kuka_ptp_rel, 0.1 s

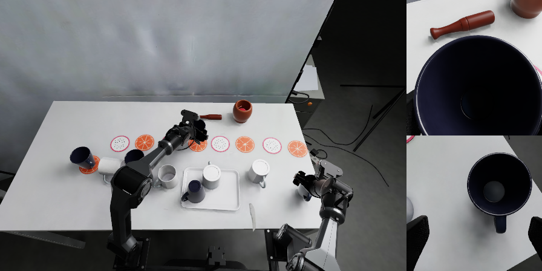R joints -29 54 -37 6 53 -4, 177 -400 161, 39 -17 -90, -57 -82 -9, 98. L joints -26 114 -87 8 24 -15, 479 31 129, 61 -39 -69, -46 -88 9, 83. Camera -94 26 952, 55 -2 -84, -4 -100 0

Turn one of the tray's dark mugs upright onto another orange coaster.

R: PTP_REL {A1 -0.14, A2 0.68, A3 1.08, A4 0.06, A5 -2.27, A6 -0.41}
R: GRIP(99.5)
L: PTP_REL {A1 -0.06, A2 0.96, A3 0.38, A4 0.85, A5 -1.03, A6 -0.03}
L: GRIP(42.0)
